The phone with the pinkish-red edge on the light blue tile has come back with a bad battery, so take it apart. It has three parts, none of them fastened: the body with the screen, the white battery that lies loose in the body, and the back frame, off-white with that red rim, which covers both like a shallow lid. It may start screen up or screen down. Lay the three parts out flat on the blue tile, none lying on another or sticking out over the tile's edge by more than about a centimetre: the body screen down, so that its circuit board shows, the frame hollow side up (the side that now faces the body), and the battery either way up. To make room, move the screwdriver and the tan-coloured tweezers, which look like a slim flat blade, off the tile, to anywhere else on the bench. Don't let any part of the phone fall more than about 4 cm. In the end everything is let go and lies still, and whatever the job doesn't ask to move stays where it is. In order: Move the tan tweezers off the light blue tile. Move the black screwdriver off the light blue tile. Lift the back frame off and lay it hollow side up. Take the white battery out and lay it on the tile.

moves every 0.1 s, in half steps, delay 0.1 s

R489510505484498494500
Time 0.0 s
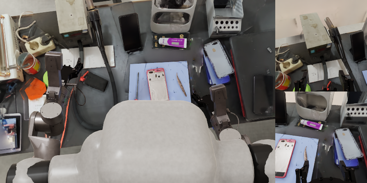C579 R562809314482559579598500522070e585723199 L443781333506556583600501492070e435732197

R479522508469494491500
R461520524457490486500
R455528530444488482500
R448522541442486482500
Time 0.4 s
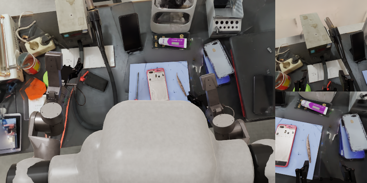C579 R557818312487585551596499527070e584730209 L443781333506556583600501492070e435732197

R447522547444486480500
R451526545455486485500
R468512537482492496500
R492498521490498495500
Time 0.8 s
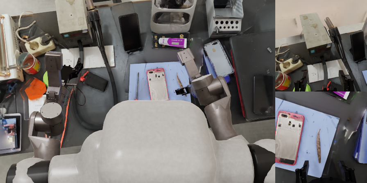C579 R549823319493597521593499536070e582742231 L443781333506556583600501492070e435732197

R483510508471496489500
R477518508461494486500e628462720
R491516513456492477500e604456740
R509510509460494476500e578456703
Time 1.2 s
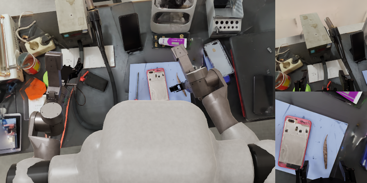C579 R541825320489598515593505538070e588741245 L443781333506556583600501492070e435732197

R534510501466496474500e561458657
R550506501474498475500e543464611
R546502505486498480500e527476567
R525498513499498492500
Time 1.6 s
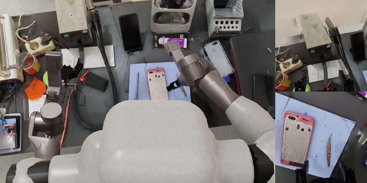C579 R544826320500600500592500539070e595738262 L443781333506556583600501492070e435732197

R504500502
hold
hold
hold
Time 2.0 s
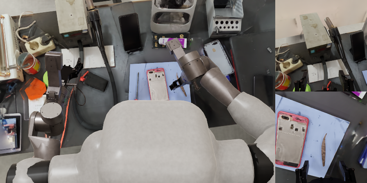C579 R545826320500600500592501539070e596737265 L443781333506556583600501492070e435732197

R502504502500500500493
R502508502500500500493
R502512504500500498483
R502514504500500498486e513484531
R498516504500500500479e516480538
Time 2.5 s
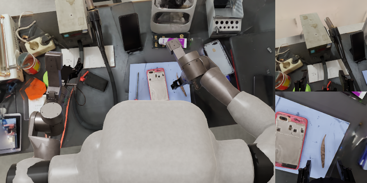C579 R543828320498600499592502538053e596736266 L443781333506556583600501492070e435732197

R509516507500498496485
R506518505500500498482
R500520502500500500489
R500522502500500500491e503488526
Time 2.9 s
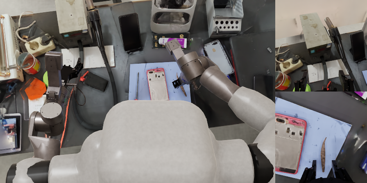C579 R545831321500600500592500539032e598734271 L443781333506556583600501492070e435732197

R500526502e503486530
R508518503
R506510503
R502508502
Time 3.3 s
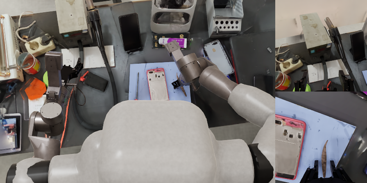C579 R545835321500600500592500539026e598732275 L443781333506556583600501492070e435732197

R500508502
R498508500e502490518
R498506500e504488521
R504504500
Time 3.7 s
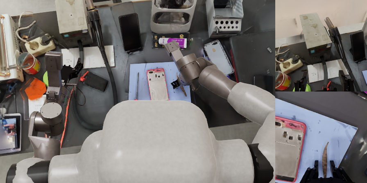C579 R544836321499600500592501539025e598732276 L443781333506556583600501492070e435732197

R506504499
R506504499
R506504499
R506504499
R506504499
R506504499
R506504499
R506504499
R506504499
R506504499
R506504499
R506504499
R506504499500500498493
R506504499500500498493
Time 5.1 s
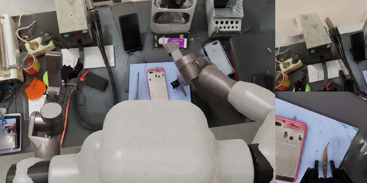C579 R544836321499600500592501539023e598731277 L443781333506556583600501492070e435732197

R506506499500500498487
R506506499500500498490
R504504498500500500492e503494510
R502502498500500500495e503492510
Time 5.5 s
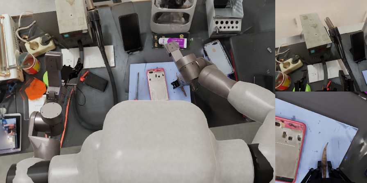C579 R544837321499600500592501539012e598731278 L443781333506556583600501492070e435732197

R504502498
R504502498
R504502498
R504502498
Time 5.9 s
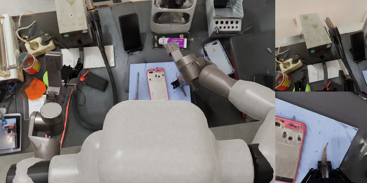C579 R544837321499600500592501539012e599730278 L443781333506556583600501492070e435732197

R504502498
R504502498
R504502498
R504502498
R504502498
R504502498
R504502498
R504502498
R504502498
R504502498
R504502498
R504502498
R502480498
R502458496500498498490
R490446475500476502490
R487448454500456504490
R489470435500444502490
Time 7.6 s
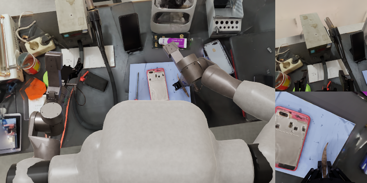C579 R545828316500600500585500553012e603727279 L443781333506556583600501492070e435732197

R489488431500438502490e530462525
R490496423498436502490e521460534
R493494431500436500490
R489494429500438500490
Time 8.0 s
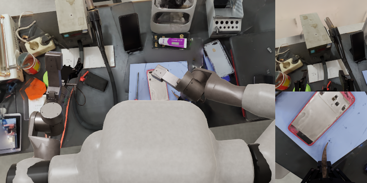C579 R543828301500600500553500585012e608721282 L443781333506556583600501492070e435732197

R490496425500438500490
R492516437500448500490
R491534449500458502490
R493542473500476502490e469502527
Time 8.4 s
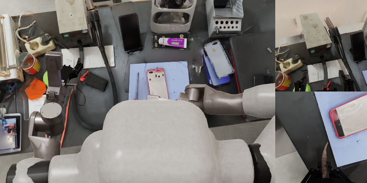C579 R542831288500600501517500598012e607718287 L443781333506556583600501492070e435732197

R497542490498492500490e472508519
R497528506
R494518501
R494506495500500500514
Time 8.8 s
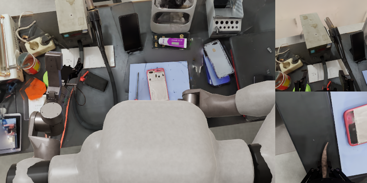C579 R542838288500600500514500599012e603719290 L443781333506556583600501492070e435732197

R495498493500500500508
R492494495498500502513
R492492495498500502507
R494492497500500502505
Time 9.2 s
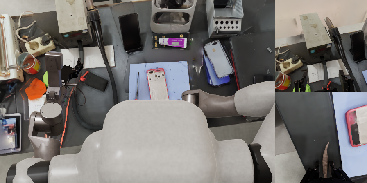C579 R542837287501600500514500599025e603719290 L443781333506556583600501492070e435732197

R494494499
R494496499e495496510
R494498499e495496510
R494498501
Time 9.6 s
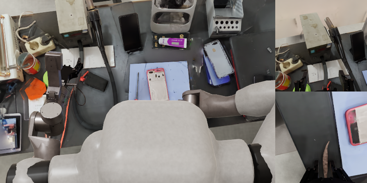C579 R543837287500600500514500599026e603719290 L443781333506556583600501492070e435732197

R492496499
R494498499
R494498499
hold
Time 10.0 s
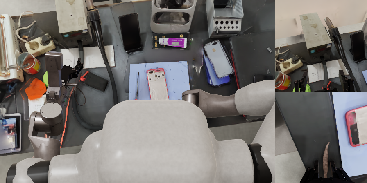C579 R542837287500600500514500599026e603719290 L443781333506556583600501492070e435732197

hold
hold
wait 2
R500476500
R500454502500498500500
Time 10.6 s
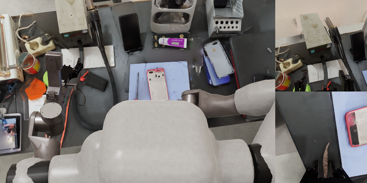C579 R542835287500600500514500599026e602717292 L443781333506556583600501492070e435732197

R480446520500476500500
R460448534500456500500
R445468547504442500500
R444488553504436500500
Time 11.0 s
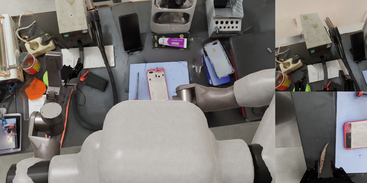C579 R535826291500600499487501599026e596711300 L443781333506556583600501492070e435732197

R446498555502434500500
R448498561504434498500
R448498559506434499500
R446498555504436498500e427476523
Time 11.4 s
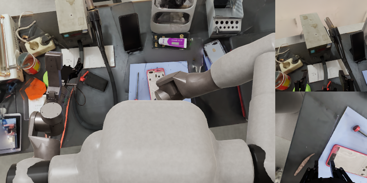C579 R524826298499600498447501585026e580703312 L443781333506556583600501492070e435732197

R448498555504436498500e440488512
R443500550502438500500
R443500550502436500500
R444500553504436498500e450500499
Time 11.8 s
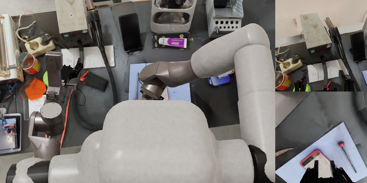C579 R511826308499600498411500545026e565699315 L443781333506556583600501492070e435732197

R453498549504444498500e469514493
R452500535500456502500
R465502527500466500500
R476502522502476498500
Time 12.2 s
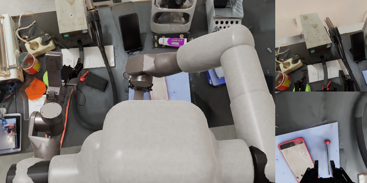C579 R503826315500600499401500513026e558699314 L443781333506556583600501492070e435732197

R491502513502488498500e507518493
R499500508e519520496
hold
hold
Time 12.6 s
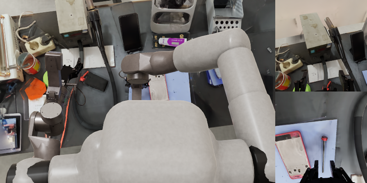C579 R501826317500600500400500505026e557701313 L443781333506556583600501492070e435732197

hold
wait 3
R500520500500502500500
R498538498
R499546494500502500500e505552474
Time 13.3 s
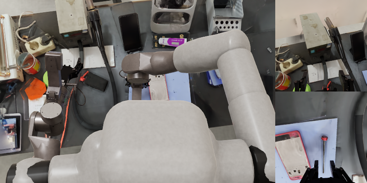C579 R501829318500600500400500506026e557704312 L443781333506556583600501492070e435732197

R499544494e509556471
R499534490
R499520492
R496510498500500502490
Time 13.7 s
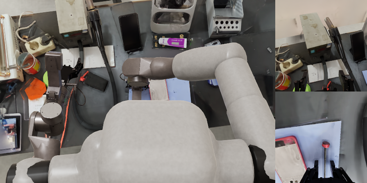C579 R501836317501600500400501507026e557712308 L443781333506556583600501492070e435732197

R496506498500500502490e509520489
R498504500500500500487e511520489
R498506496498502500492
R498502498500502500486
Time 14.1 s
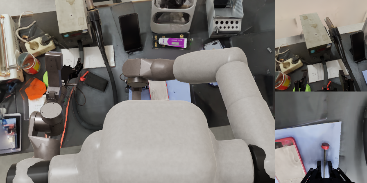C579 R501837317500600500400500507010e558714307 L443781333506556583600501492070e435732197

R498500498500500500490
hold
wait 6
R500478496500504500497
R501454492500510500497
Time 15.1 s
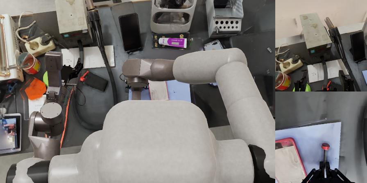C579 R501836316501600500400501508004e560714307 L443781333506556583600501492070e435732197

R505460474500534502498
R511476455500554502498
R515492431498562502498e555538473
R513498427498564502497e550548463
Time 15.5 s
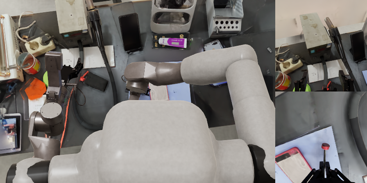C579 R502830310500600502409499541004e567715306 L443781333506556583600501492070e435732197

R512502423496564502498
R512502425496564502498
R511502427496564502498
R513502427496564502498
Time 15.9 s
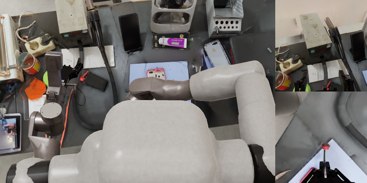C579 R505830296500600501438499578004e575725297 L443781333506556583600501492070e435732197

R511508431496560500498
R511516431496556500497
R507532452498536502498
R507544469496516502498
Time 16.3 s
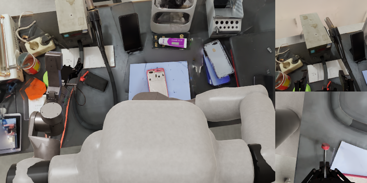C579 R506832285499600501470499595004e579733285 L443781333506556583600501492070e435732197

R507538489498506498498
R502524496
R500506500500500500514e499508486
R502496500500502500512e507504489
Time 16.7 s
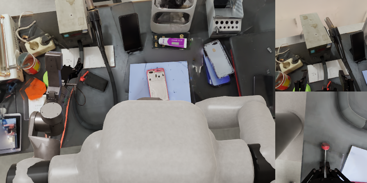C579 R507837284500600501472499596006e579736281 L443781333506556583600501492070e435732197

R502494498498502500520
R502494500498500500513
R504496502500500500507
R504498500
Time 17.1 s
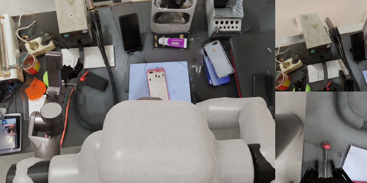C579 R506836283500600500473500596026e579737280 L443781333506556583600501492070e435732197

R504500500
R504502502
R504502502
R504502500
R504502500
hold
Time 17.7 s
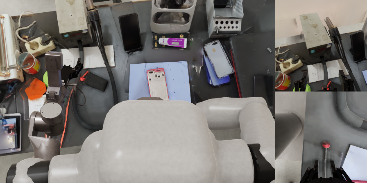C579 R507836283500600500473500596026e580736280 L443781333506556583600501492070e435732197

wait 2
R502476504
R503452506
R516454544500502502500
R533470576500504502500
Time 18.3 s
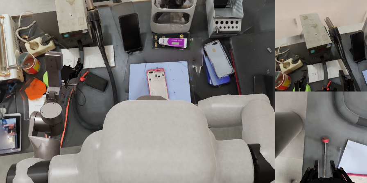C579 R508830285500600498473501596026e583734283 L443781333506556583600501492070e435732197

R548486605504508500490
R547494609502508500490
R551500610502508498489
R551500612502508498494e516480518
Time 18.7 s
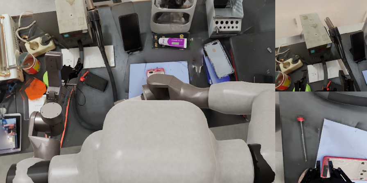C579 R518829305500600499477501597015e588728289 L443781333506556583600501492070e435732197

R549500608502508500494e513482515
R551500610502510500500
R546500597500508498500
R541498591502508498500
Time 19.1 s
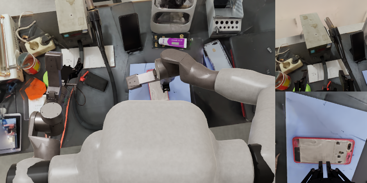C579 R527830323500600499481501598008e590725292 L443781333506556583600501492070e435732197

R526498565502506500493
R517498546502504500493
R506498521
R499496508
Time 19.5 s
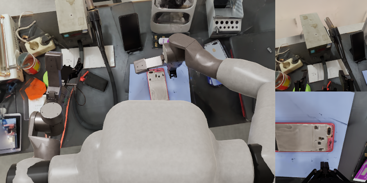C579 R533830335501600500485500599000e590723295 L443781333506556583600501492070e435732197

R494498501
R494498501
R494498501
R496496502
R496498502
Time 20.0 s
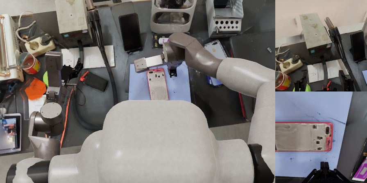C579 R533830335500600500485500599000e589723295 L443781333506556583600501492070e435732197

hold
hold
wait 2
R498520500
R496540500
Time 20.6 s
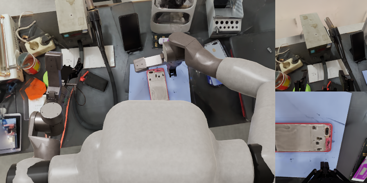C579 R532831336500600501485499599000e588723295 L443781333506556583600501492070e435732197

R495540493
R495530491
R486516495498496500500
R480508496498490500500
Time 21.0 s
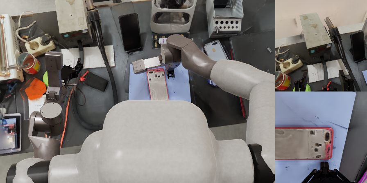C579 R530837335500600500484500599000e583725295 L443781333506556583600501492070e435732197

R468504501500476500500
R461502504502464500500
R458500502500458500500
R460500500500458498500
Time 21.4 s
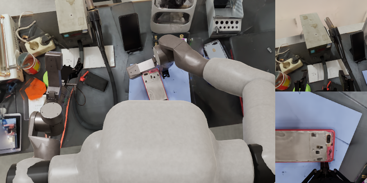C579 R523837335499600499462500592000e578724297 L443781333506556583600501492070e435732197

R460500500502458498500
R458500496502458498500
R461500492500458498500
R461500488500458498500
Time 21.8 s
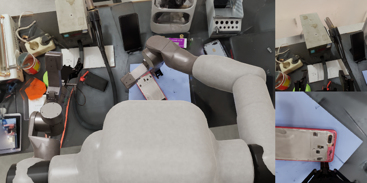C579 R514837334499600499436500577000e571723300 L443781333506556583600501492070e435732197

R471500489502466498500
R479502490502474500500
R490502495500486500500
hold
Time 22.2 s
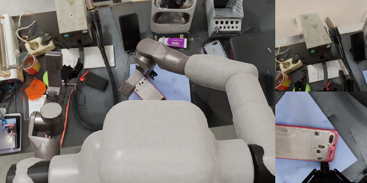C579 R509837332499600500423500564000e566722301 L443781333506556583600501492070e435732197

hold
hold
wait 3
R506476503500500500514 L516506498495516508500
R510450503500500500506 L531512495493534513500
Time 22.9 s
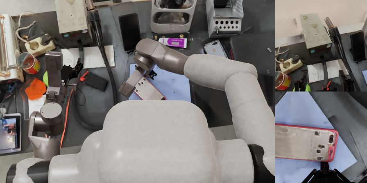C579 R509836332500600499422501563002e569721301 L444782332508557582599502488070e431732199

R514448485504504504512 L549516495488552523488
R514458465505506507507 L557522490483564530488
R517480447505504507520 L565522493483570530484
R518494444505504507515 L563522492485572531490
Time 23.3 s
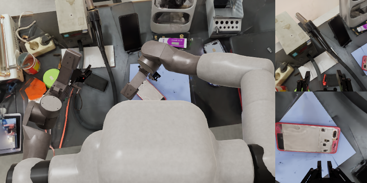C579 R512827328497600504425495566019e579719302 L457786330530569566583515446056e414729210

R521502436503504506522 L561522494485572533487
R519502436503504506515 L561522494485572533491
R518502438503504506522 L561520498485572531487
R518502438503506506516 L561520498485572531491
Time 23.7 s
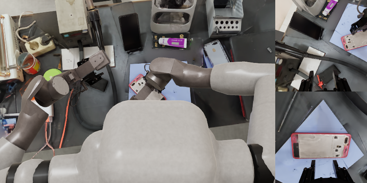C579 R516827316493599508427489568046e589720298 L470792326541584536540519410040e401726234

R518502444503506506519 L558518502487572531487
R516502445501504506512 L562518502487572531491
R512502459502502504512 L558524506491572527488
R509502469502502502506e518510478 L554528507494574523492
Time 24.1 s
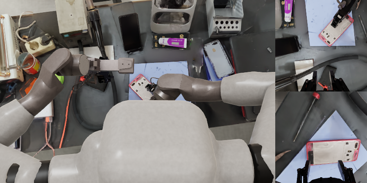C579 R518827308490599511430485570065e595721294 L481796324534594509491513401027e403724258

R504500482e512508483 L539534508498576522490e549472612
R501500490 L537536510502578518494e550466604
L523542512506578517493
L519546514507578513495
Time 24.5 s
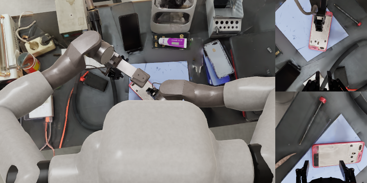C579 R519827305489599511430484570069e597722291 L490804325521597492438507422015e413721278

L513550513507576509495
L511550515510576505500e547474551
L507552515512576503500e546474547
L500552520514578503500
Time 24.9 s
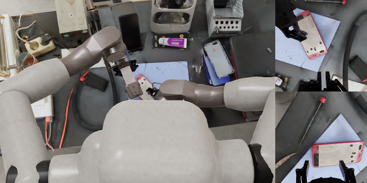C579 R519827305489599511430484570069e597722291 L494815328511599491403508477009e425717290

L502552516510576503500
L505550515510576503500
L505546513510568503500
L503542510508562503500
